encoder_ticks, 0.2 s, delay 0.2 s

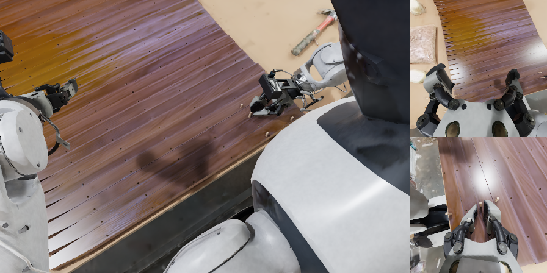R joints 15 -17 -44 -122 -30 -17 3, 314 -112 44, 21 80 -56, 96 -27 -2, 12. L joints 67 -22 -108 -122 11 12 -75, 453 348 341, 77 -21 -60, -26 -97 1, 120. Camera 10 274 807, 37 -26 -89, -56 -83 1
2217,1851,1550,661,1701,1858,2083,12,2806,1798,824,663,2168,2188,1190,120

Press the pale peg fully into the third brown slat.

2290,1768,1583,611,1827,1930,2328,12,2806,1798,824,663,2168,2188,1190,120
